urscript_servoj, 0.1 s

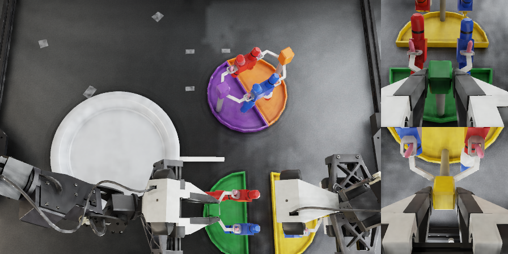R joints 26 -14 41 -1 63 26, -108 -233 121, 0 0 -100, 100 0 0, 22. L joints -19 16 34 139 25 -151, -107 -39 116, 0 -88 -47, -100 0 0, 22. Camera -160 2 802, 28 0 -96, 0 -100 0
servoj([0.4457, -0.2420, 0.7162, -0.0129, 1.0980, 0.4520]) # right
rq_move(169) # right
servoj([-0.3301, 0.2760, 0.5995, 2.4278, 0.4448, -2.6402]) # left
rq_move(168) # left

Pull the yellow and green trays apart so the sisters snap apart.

servoj([0.4505, -0.2469, 0.7242, -0.0129, 1.0950, 0.4567]) # right
rq_move(104) # right
servoj([-0.3355, 0.2697, 0.6004, 2.4173, 0.4317, -2.6270]) # left
rq_move(105) # left
